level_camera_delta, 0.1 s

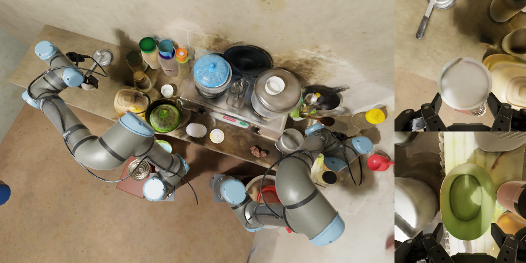R 704 1107 123, -1 100 -1, 90 0 -43, 87. L -591 948 472, 0 100 1, 100 0 -1, 84. Camera 1192, 0 97 23, 100 0 0

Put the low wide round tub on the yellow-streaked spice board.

R488465501496504508501 L500500500500500500491
